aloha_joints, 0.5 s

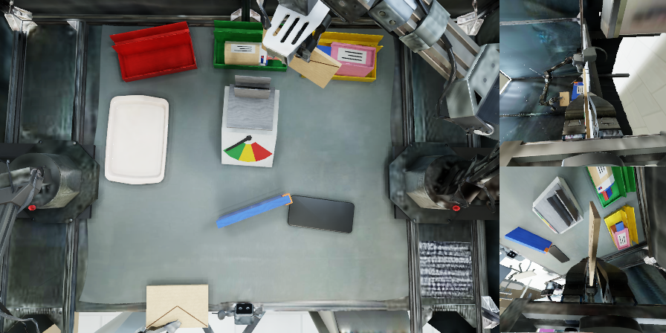R joints -31 26 -41 0 118 3, 220 -109 252, -13 -20 -97, 83 -56 0, 6. L joints -76 59 -5 79 97 -56, -345 163 14, 44 -90 0, 0 0 -100, 6. Camera -10 -1 705, 7 -2 -100, 0 -100 2
[-1.320, 1.029, -0.085, 1.385, 1.696, -0.971, 0.09, -0.546, 0.460, -0.719, 0.003, 2.052, 0.061, 0.09]

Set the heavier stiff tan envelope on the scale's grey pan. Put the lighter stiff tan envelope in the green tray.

[-1.301, 0.758, 0.162, 1.402, 1.679, -0.971, 0.00, -0.628, 0.438, -0.645, 0.064, 2.012, 0.300, 0.01]
